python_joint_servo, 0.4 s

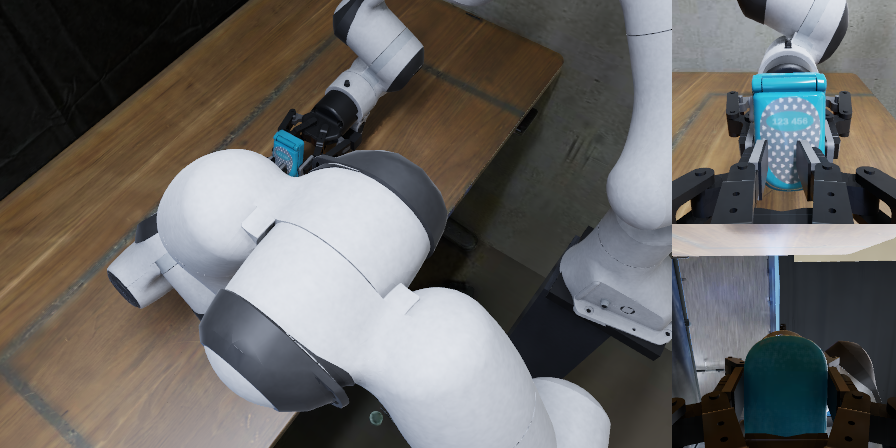R joints -26 43 21 -113 75 99 -17, 549 -53 152, 0 100 0, -100 0 1, 50. L joints 3 31 -7 -118 -84 106 102, 553 -8 167, 1 -97 -22, -100 -1 0, 21. Camera 110 414 986, 31 -42 -86, -81 -59 0
right.servo_j([-0.447, 0.749, 0.370, -1.980, 1.303, 1.720, -0.289])
right.gripper.move(0.050)
left.servo_j([0.055, 0.539, -0.127, -2.053, -1.464, 1.848, 1.780])
left.gripper.move(0.021)

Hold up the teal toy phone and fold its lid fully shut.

right.servo_j([-0.447, 0.750, 0.370, -1.978, 1.303, 1.715, -0.287])
right.gripper.move(0.009)
left.servo_j([0.058, 0.492, -0.125, -2.073, -1.460, 1.835, 1.749])
left.gripper.move(0.065)
